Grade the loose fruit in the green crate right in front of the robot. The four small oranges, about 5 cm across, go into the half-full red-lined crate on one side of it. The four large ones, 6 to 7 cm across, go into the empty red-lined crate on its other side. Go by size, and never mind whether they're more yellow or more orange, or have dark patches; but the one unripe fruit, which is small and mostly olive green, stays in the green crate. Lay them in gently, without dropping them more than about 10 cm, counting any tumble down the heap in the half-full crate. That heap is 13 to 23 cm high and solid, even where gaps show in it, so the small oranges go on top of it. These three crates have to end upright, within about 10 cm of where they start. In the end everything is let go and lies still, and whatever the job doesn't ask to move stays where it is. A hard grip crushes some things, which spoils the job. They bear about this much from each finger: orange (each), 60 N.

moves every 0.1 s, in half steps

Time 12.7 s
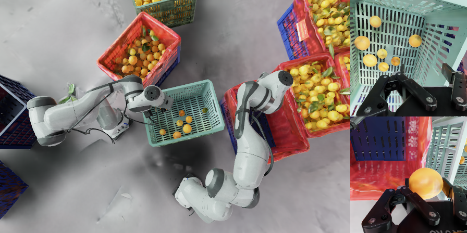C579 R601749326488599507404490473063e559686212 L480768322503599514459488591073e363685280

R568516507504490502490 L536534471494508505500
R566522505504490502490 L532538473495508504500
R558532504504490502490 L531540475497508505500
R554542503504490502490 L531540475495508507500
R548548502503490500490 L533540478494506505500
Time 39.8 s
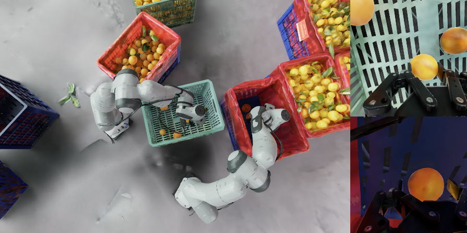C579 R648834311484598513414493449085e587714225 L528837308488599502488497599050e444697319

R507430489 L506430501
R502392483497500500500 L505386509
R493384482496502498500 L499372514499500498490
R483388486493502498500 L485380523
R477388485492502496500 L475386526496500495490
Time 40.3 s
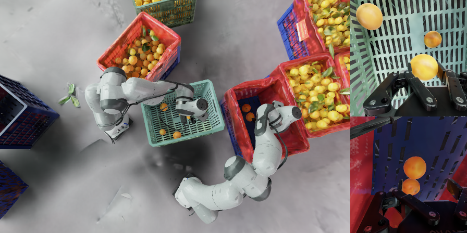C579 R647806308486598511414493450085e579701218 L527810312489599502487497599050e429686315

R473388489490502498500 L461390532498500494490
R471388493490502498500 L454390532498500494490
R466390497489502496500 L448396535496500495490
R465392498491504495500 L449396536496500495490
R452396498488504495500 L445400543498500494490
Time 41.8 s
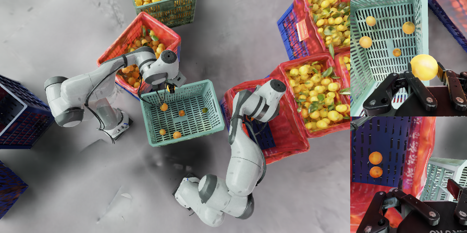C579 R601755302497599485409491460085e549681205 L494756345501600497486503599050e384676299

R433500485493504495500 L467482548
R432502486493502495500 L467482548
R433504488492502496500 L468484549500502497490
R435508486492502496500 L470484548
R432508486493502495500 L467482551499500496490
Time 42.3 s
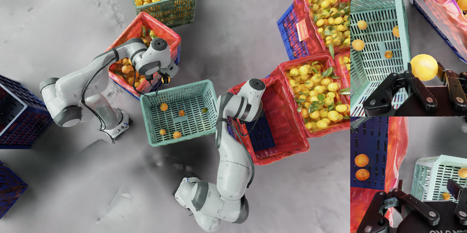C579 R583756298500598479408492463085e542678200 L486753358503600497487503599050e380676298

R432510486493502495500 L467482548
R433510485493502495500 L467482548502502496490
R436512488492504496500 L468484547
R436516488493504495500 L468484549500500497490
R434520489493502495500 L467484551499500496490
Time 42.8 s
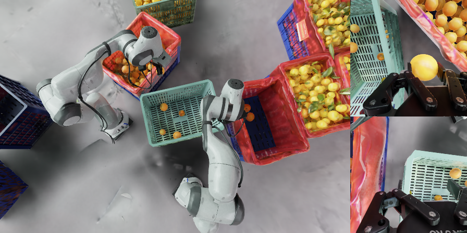C579 R565760295503596472406493466085e538677198 L477751371506600497487504599050e379676299

R433522488493502495500 L468484549
R437526489492502496500 L470486548
R438528491492504496500 L471488550500500497490
R440530493492504496500 L471488553
R440536493493502495500 L471492553499502496490
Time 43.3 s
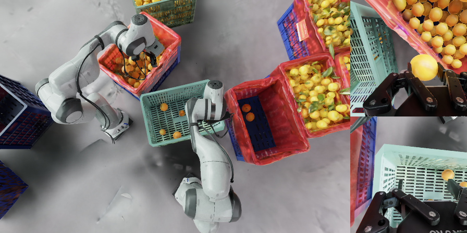C579 R548767292506594465405494468085e535677199 L469749384508600496487505599050e379676301

R442540493493502495500 L472498551
R445542493495502497500 L471500553500500497490
R449546495493504498500 L476508553502500496490
R452550495493504498500 L479514551501500494490
R451552497492502496500 L482522551
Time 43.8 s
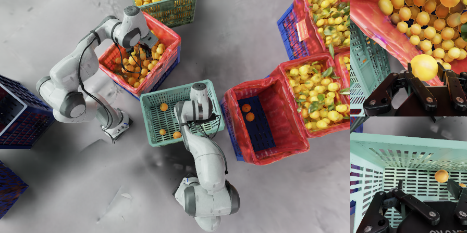C579 R535779289508591459404495471085e535679203 L462752397510599496487506599050e381676305

R452552498493502495500 L485528548501500494490
R456552497496502495500 L490530544
R458556496495502497500 L490534542501502494490
R459556495495502497500 L495540538
R458556499495500497500 L498542538
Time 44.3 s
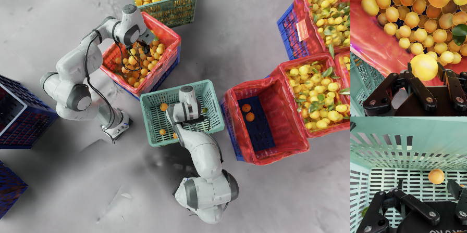C579 R523793287510588454404497473085e535682211 L459763407513599495487506599050e386676311

R459556500496500495500 L499544534499500496490
R458556499496502495500 L501544533
R456556497496502498500 L503546532
R459554497496502498500 L506546529
R461556496 L507548525
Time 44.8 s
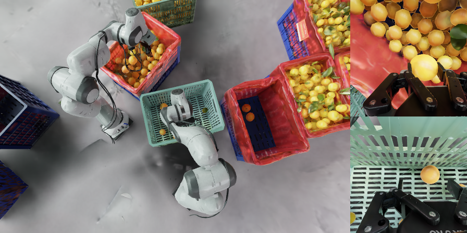C579 R512808285511586451403498475085e536686221 L459776415513599495487507599050e392676318

R461554496497500497500 L505546522502500496490
R468546495 L507540518
R477536498 L504528515
R487528497 L506520511
R492526494 L505516506
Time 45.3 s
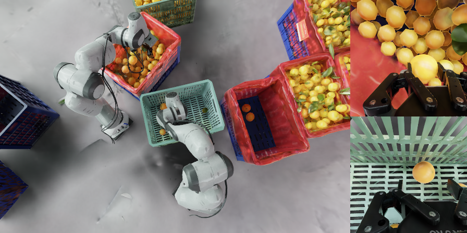C579 R505818283512585450403499475085e535690227 L459786418514599495487507599050e397677323

R495524494499500498500 L507514505
R495520497 L505510503
R496516498 L505508503
R497514500 L504508505
R497514497 L504508505
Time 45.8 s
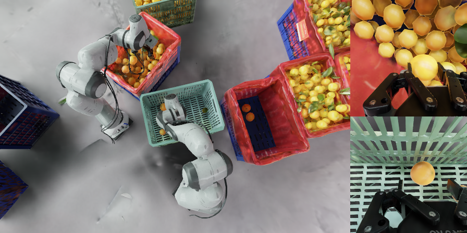C579 R504822282512585449403499475085e535691229 L460790418514599495487507599050e399678324

R497516497 L507506505
R497512500 L505504503
R498506501 L504500502
L503496503
L503492503
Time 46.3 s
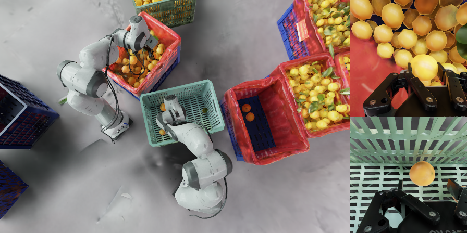C579 R504824281512585449403499475085e535692229 L460791419515599495487507599050e400678325

L503492503
L503494503
L503494503
L501494502
hold
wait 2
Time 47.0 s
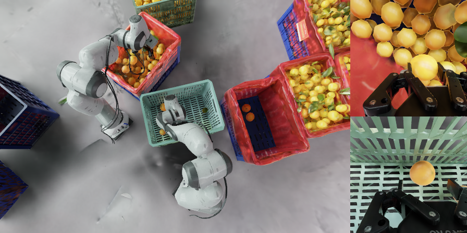C579 R504824281512585449403499475085e535692229 L460791419515599495487507599050e399678325

hold
R499518486 L503522497
R497532474 L506540498
R496540470 L508548501
R497520484 L507526502
R501512492 L506514501
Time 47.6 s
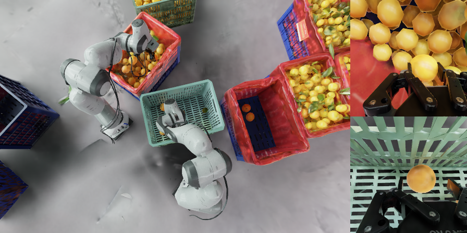C579 R503830277513585449403499475085e535693230 L461798418515599495487507599050e403679327

R504514492 L504514499
R504520486 L504522499
R502518490 L506520501
R502514493 L504514502
R502512493 L504512502
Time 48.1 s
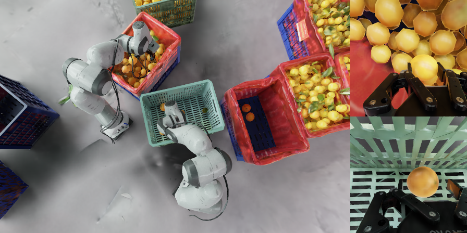C579 R504833274513585449403499475085e535693231 L462802418515599495487507599050e404680329

R501514492 L504514502
R501514492 L504516502
R501508494 L503510500
L503504500
hold
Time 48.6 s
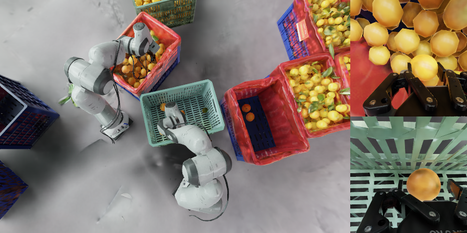C579 R504836273513585449403499475085e535694232 L462804418515599495487507599050e405680330

hold
R500498500500500500460 L501498502499500498521
R500498500500500500460 L501498502499500498521
R500498500500500500460 L500500500500500500521
R500498500500500500460 L500500500500500500515
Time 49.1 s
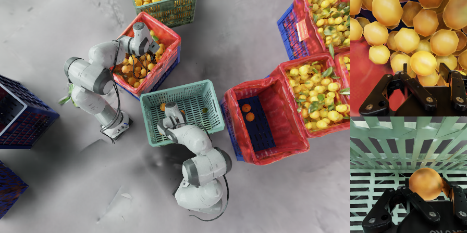C579 R504835273513585449403499475063e535694231 L463804418516599495487507599068e405680330

R499500498498500501460 L500502500500500500506
R499500498498500501460
R499500498498500501460
R499502498500500500460
R497470518 L496480501
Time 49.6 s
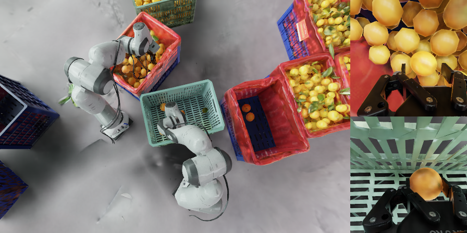C579 R504835273512585449403499475061e535693231 L463804418516599495487507599071e405680329

R494440536 L493458501
R500402554501500502490 L490432498
R509392555503498503490 L489426496500502503500
R532396546507498505490 L491428495
R549400538507498505490 L494430492501502502500
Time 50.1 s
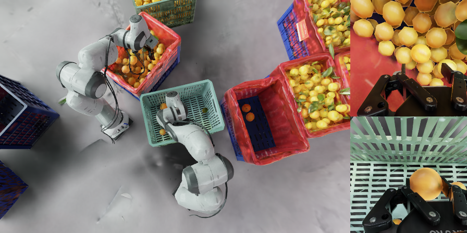C579 R507812286511587452404498474061e535688223 L461787418516599496489506599071e398677323

R568404527507498505490 L494430487503504503500
R574408524507496505490 L493430482503506503500
R579414521509496505490 L494430477501506504500
R579414518509496505490 L493432475501506504500
R582414515509496505490 L491434466504506505500
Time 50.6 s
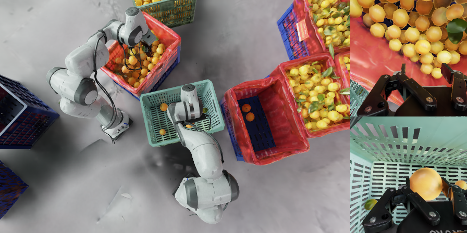C579 R527789292508591459405496470061e536681209 L460769413513599497495503600071e390676315

R582416515508496506490 L493436459504508505500
R583416512509496505490 L494436443505512506500
R583416512509496505490 L500438430506514508500
R569428508508496504490 L511458429506512508500
R558444507507498505490 L515478436505508506500
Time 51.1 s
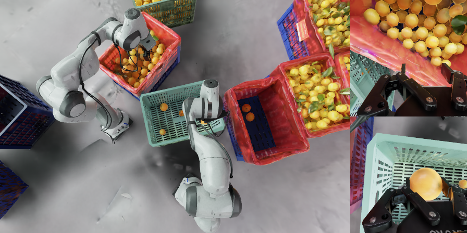C579 R546770295506594466406494467061e536678201 L461755399509600501505498600071e380676305

R549456506505498503490 L520490445505508506500
R555456504505498503490 L524494444505508506500
R559454503507496502490 L524496441504508505500
R561456505508496504490 L527502444504508505500
R561460502507498502490 L528504446504506505500
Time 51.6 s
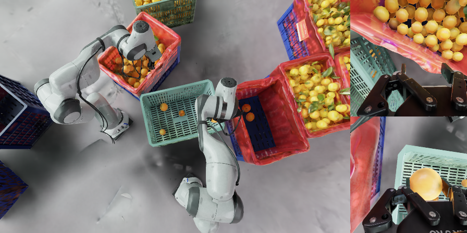C579 R562758296503596472407493464061e537677198 L468754383504600505514495599071e377677300

R561464502505498503490 L530504445504506505500
R564466502505496503490 L530506445504508505500
R568470504507496502490 L528506446504508505500
R568472504507498502490 L530504445504506505500
R568476504507498502490 L527506444504506505500
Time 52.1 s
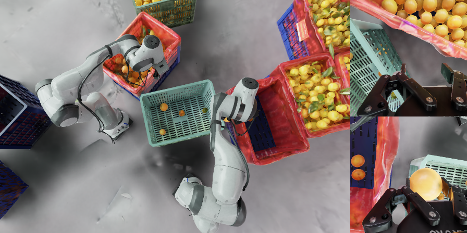C579 R577752296501597477408492462061e540678198 L476756370501600508521492598071e376677298

R571480504507498502490 L527506444505506506500
R571484504505496503490 L527506444505506506500
R571486504505496503490 L528506446504506505500
R571488504508498504490 L529508447502508506500
R571490501508498504490 L528508446502508506500
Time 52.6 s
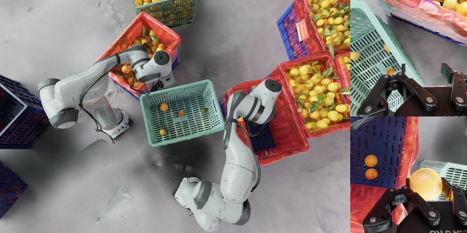C579 R595748297499598483409492460061e545679201 L484758356497599511528490595071e378677297

R571494501507496502490 L530508445505506506500
R571502504507496502490 L529508447505506506500
R569508505508496504490 L529512447502506506500
R571510501508498504490 L531512449502506506500
R568520501508498504490 L531516449502506506500
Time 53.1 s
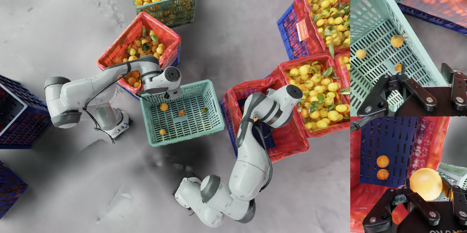C579 R616750297496599489410491456061e552681204 L493761340493599515536489593071e383676298

R562528501508496501490 L532518451504508507500
R560536500508496501490 L532522453504508507500
R553542498507496502490 L532530461504506507500
R546548496508498504490 L528538464505506506500
R544554497508498504490 L530544470505508506500
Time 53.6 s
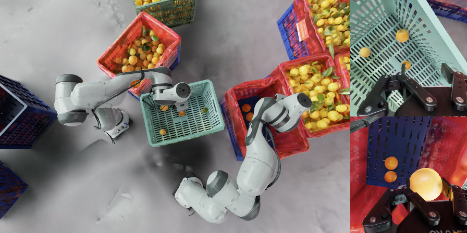C579 R629762296493600496412492454061e558683206 L501770329488598518544488589071e393676301

R539556494508498501490 L528550477502508506500
R536556496506498501490 L525554487502506506500
R533560496506496501490 L523556494502506506500
R533560496507496502490 L522558492504506505500
R533560493507498502490 L519558492504506505500
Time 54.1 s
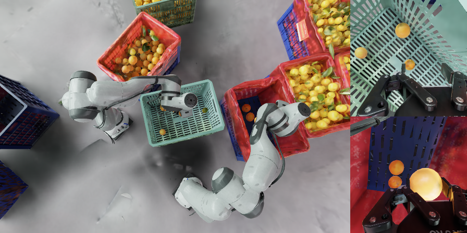C579 R637777295491600500413492451061e563686208 L506783325485597521550489586071e403676305

R531560493506498501490 L517560496504504505500
R532558497504498499490 L519560495501504504500
R533560496506498501490 L522558492501504504500
R535560495 L521556491503504503500
R536558494506500501490 L523556487
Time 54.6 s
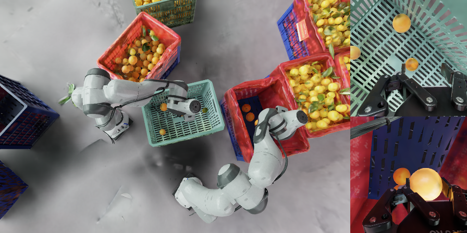C579 R646795292490599504414493450061e570691211 L511801323482596523554490584071e417680310

R534558498 L522556482503504503500
R534558498504498499490 L521556485
R533558496 L521556485
R530550499503498500490 L517550489501502502500
R524540501 L511542491
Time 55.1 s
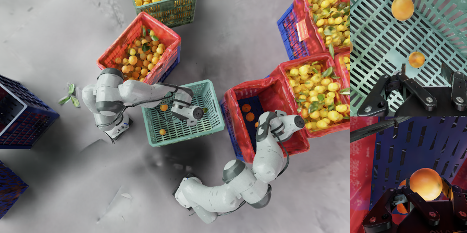C579 R653810291489599506414494449061e577697215 L515815318480595524556492582071e428685313

R520532502503500500490 L511532494
R514520501 L509522498
R510516502 L504516502
R507514502 L503516503
R505516503 L500516503
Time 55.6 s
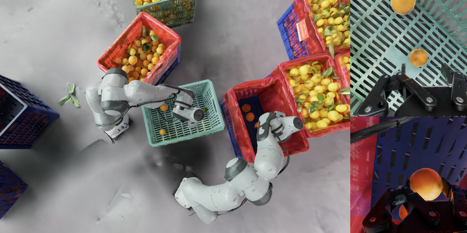C579 R655817291489599506414494449061e580700216 L516821317480595524557492582071e433688314

R505514503 L500516503
R505510503 L500512503501502502500
R505510503 L501512502
R507512502 L501514502
R505506503 L503510503
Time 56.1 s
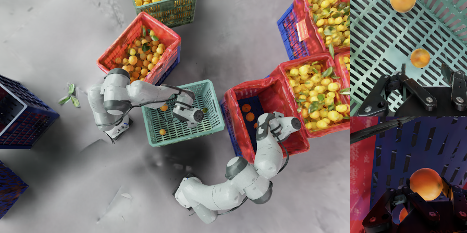C579 R656821291489599506414494449061e582702217 L516824317479595524557492581071e435689315

R505500503 L501504504
R504496502
R504496502
R503496500
R503496500
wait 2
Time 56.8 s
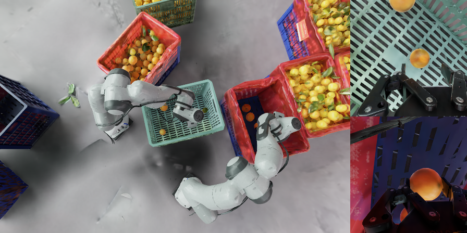C579 R657821291489599507414494449061e582702217 L516824318480595524557492581071e435690315

hold
R497520503 L495520504
R495538504 L492538506
R497548505 L492546506
R498528504 L498528504
R500514503 L499514506
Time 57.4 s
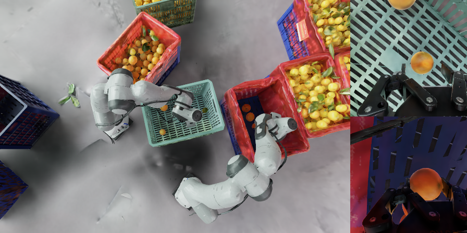C579 R656828292489599507414494449061e584705219 L515831319479595524557492582071e438692316

R497514503 L498516504
R497524503 L497522505
R498522504 L497522503
R500516503 L497516503
R498512504 L497514503
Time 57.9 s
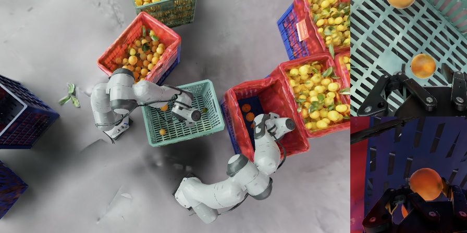C579 R655832292489599507414494449061e584706220 L514835320479595524557491581071e440693317

R498516504 L498516504
R498516504 L500514503
R501510502 L500508500
hold
hold
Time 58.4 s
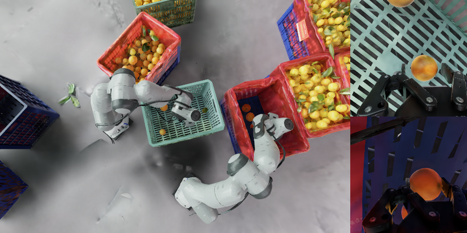C579 R655834292489599507414494449061e585707220 L514837321479595524557492581071e440694317

hold
hold
R500500500502500499521 L500502500500500500460
R500500500502500499521 L500500500500500500460
R497500500501500502521 L500500500500500500460
R497498500501500502514 L500500500500500500460
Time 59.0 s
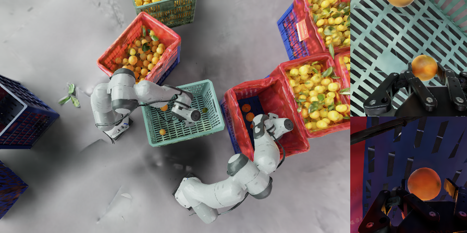C579 R655834292489599508414494449079e585707220 L514837321479595524557491581047e440694317

R500498500500498500505 L500502500500500500460
L500502500500500500460
L500502500500500500460
L500502500500500500460
L500502500500500500460
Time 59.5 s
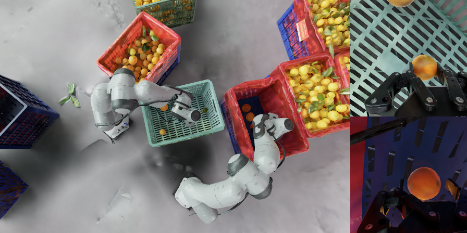C579 R655834292489599507415494448081e585706220 L514837321480595524557491581044e439693317

R503466497 L506468492
R503430495 L513434484
R496390493501502502500 L509390482499500498490
R490380490500504503500 L499374486
R479386499500506503500 L476378502494498499490
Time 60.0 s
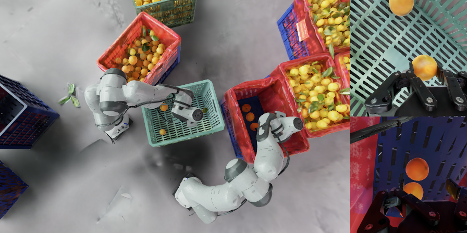C579 R655812291489599508413495450081e578698215 L516816318481595524557490582044e429686313

R471388506 L462386510493498498490
R463388515501504502500 L448390519492500496490
R460388517501506502500 L444392517495502497490
R455394524503508503500 L443394516493500498490
R450398528503508503500 L444394520493500498490
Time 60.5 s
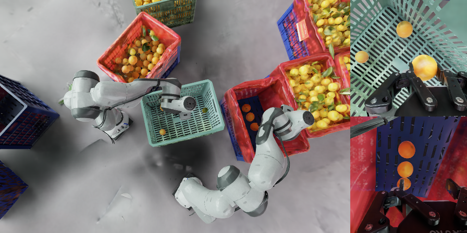C579 R645783296489599510411495455081e567688209 L504788324485597520556492582044e403677305

R444402530501506504500 L442396521492500496490
R437402531500506503500 L442396521493500495490
R427412531503508503500 L439402527493500495490
R416422530503510503500 L437406536493500495490
R418448520503508503500 L448436535493502498490
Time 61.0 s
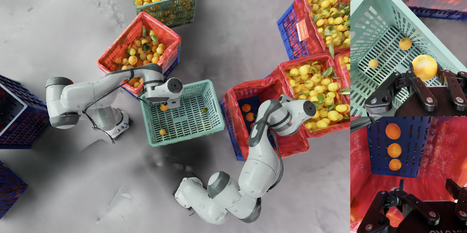C579 R627760304488599512408493462081e557683204 L489763332489598515555493583044e382676298

R429468514501506502500 L463464525
R438482512503506503500 L477482519497500500490
R435486512503506503500 L473480524496500498490
R428486513503506503500 L467474529
R427492508501506502500 L466480528496502498490
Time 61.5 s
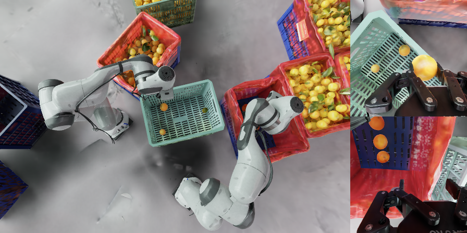C579 R609755307487598514406492467081e549679199 L482757340490599513555495583044e375678296

R428496510501506502500 L472484528
R430498509503506503500 L468486531497500497490
R428500510503506503500 L468484531
R428500507 L468486531
R427502508501504502500 L471488531497502500490
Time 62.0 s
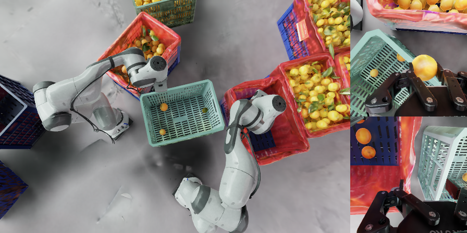C579 R591755309486598515405491471081e541677194 L475754349492599511555495584044e370679295

R428504507503506503500 L471488531
R430506506503506503500 L470488533497500497490
R428506507503506503500 L468486531
R428506510 L468488531497502497490
R430512509503504500500 L471490531
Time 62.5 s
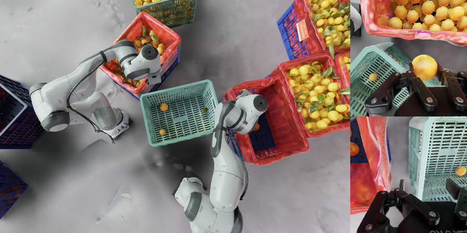C579 R574756311485597517404490475081e536676190 L469751357494599510554495584044e367680294

R430514509503506503500 L471490531496502498490
R428516507503506503500 L471488531
R432516509503506503500 L470488533
R432520509503506503500 L471490534497500500490
R432522509503504503500 L473490533
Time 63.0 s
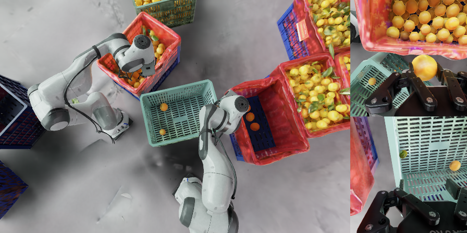C579 R555761314484597519403488481081e531676187 L461750368495600508554496584044e366680294

R434524510503504503500 L471492534497502497490
R435526512503506503500 L473496533
R435530509503506503500 L473500533497502497490
R436532511503506503500 L477504535496500498490
R438534512503506503500 L477508535496500498490
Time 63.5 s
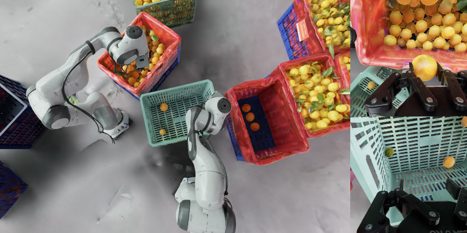C579 R538769316483596521402486486081e529676188 L454750377497600506554497584044e365680295

R440536515 L481510536497502497490
R440540515503504503500 L483514532
R443542516503506503500 L481520531497502497490
R442542514503506503500 L484526531
R443542516503506503500 L487528531497500497490
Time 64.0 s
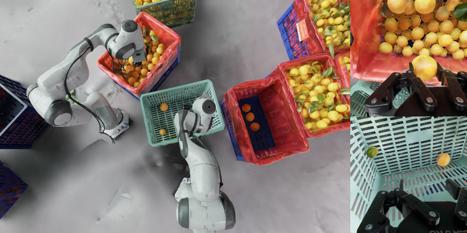C579 R522779319482595524402484490081e529676192 L449755386499600504554497584044e367679298

R446542516503506503500 L489530527
R449546516 L489532524497502497490
R447548515501504502500 L490532526
R449546516500506503500 L492534525497500497490
R449546513501504502500 L493534524
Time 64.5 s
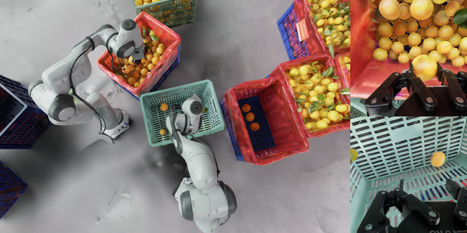C579 R510790322481595525402482494081e531678200 L447763393500600503553498585044e370678301

R449546513501504502500 L495536522
R446548513503504503500 L495536522497502497490
R448548512503504503500 L496538521
R449548511 L495538519
R449548511501504502500 L498538517
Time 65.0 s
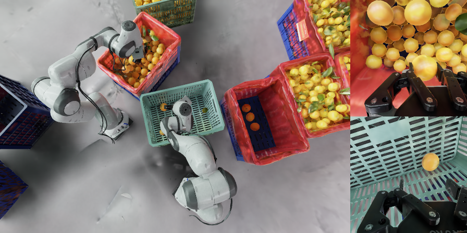C579 R495803325480594527402480497081e534682212 L445775399501600502554498584044e375677306

R450548512 L498538517
R453550512 L500540516
R459548510500502500500 L500536510497500497490
R466540509 L501530507
R474532509501502502500 L501522507
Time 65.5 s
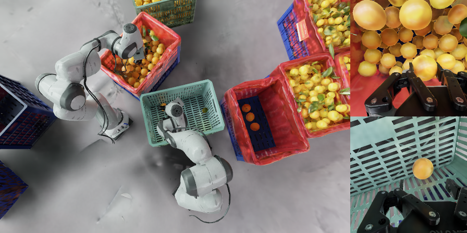C579 R484814326479594528402479499081e533687223 L444784403501600501553499585044e379676310

R485518507 L503512503
R491516508 L504510499
R494516508 L504510499
R489520509 L503512500
R492518506 L503510500
